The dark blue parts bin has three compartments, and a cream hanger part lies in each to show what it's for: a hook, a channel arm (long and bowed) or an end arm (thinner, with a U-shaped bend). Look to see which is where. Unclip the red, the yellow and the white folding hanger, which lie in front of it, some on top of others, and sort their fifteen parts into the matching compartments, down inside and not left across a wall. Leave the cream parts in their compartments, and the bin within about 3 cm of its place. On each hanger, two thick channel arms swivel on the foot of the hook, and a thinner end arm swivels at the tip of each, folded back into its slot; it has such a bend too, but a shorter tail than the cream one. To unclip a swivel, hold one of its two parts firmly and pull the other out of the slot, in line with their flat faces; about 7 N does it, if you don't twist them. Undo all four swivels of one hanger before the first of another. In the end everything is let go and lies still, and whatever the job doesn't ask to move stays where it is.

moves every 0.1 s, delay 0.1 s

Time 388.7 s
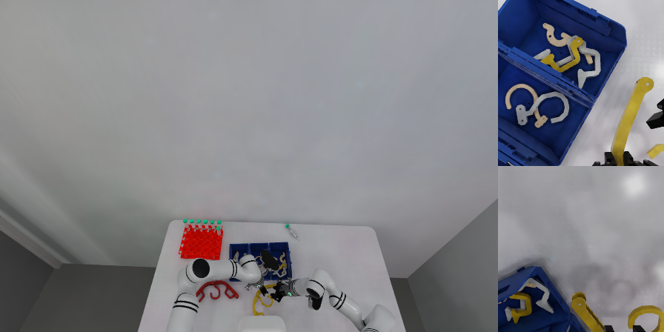C547 R518805346460589520458502409025e593740300 L507811352515598509556500417012e453699328

R495503496501499500500
R495503496
R496502496501498500500
R496502497
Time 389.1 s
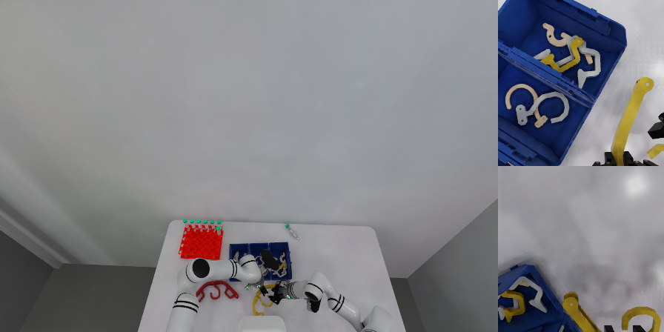C547 R516806345460589521459503409025e592741299 L507811352515598509556500417012e453699328

R496502496501498501500
R496502497
R498502498
hold
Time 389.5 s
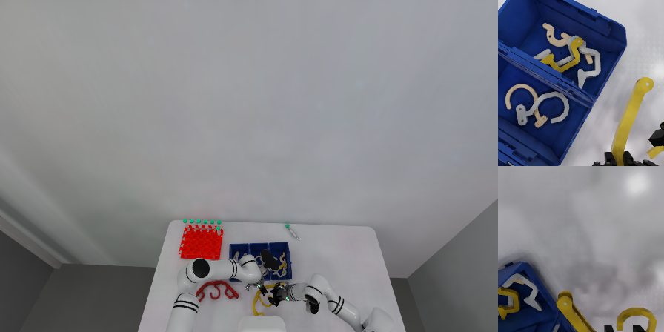C547 R515807343459589520461503408025e592742298 L507811352515598509556500417012e453699328

hold
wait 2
R497504501
R495509502500500499500
R494512503
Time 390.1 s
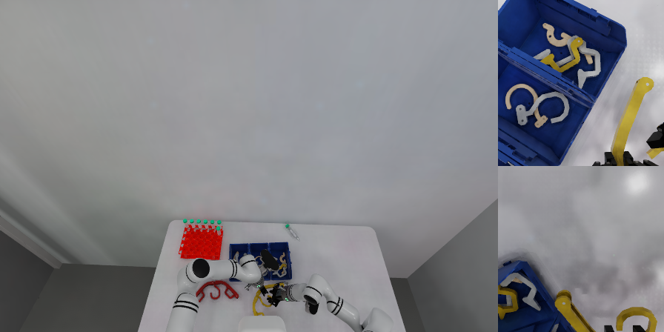C547 R514808344459589521461503408025e591743298 L507811352515598509556500417012e453699328

R493511504
R495509503500500499493
R496507502500500499493
R497503501500500500476
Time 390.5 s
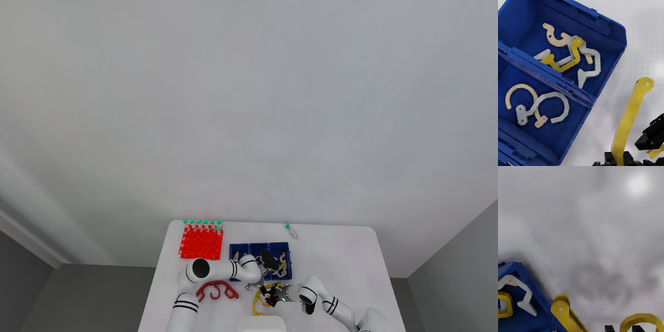C547 R512812345460589521461504408020e589744299 L507811352515598509556500417012e453699328

R499501500500500500480
R500500500500500500491
R501500500500500500495
R501500500500500500495
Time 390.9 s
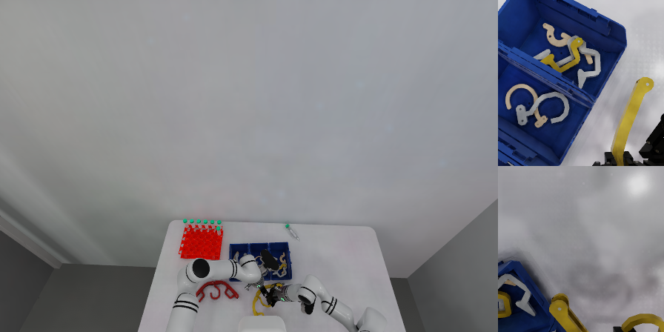C547 R512812345460589521461504408006e588744299 L507811352515598509556500417012e454698328

R500500501500500500495
R500500501 L500499502504498501490
L499498504508495502490
L499498506506495502490
L499498508502495501490
L499498510500495500490
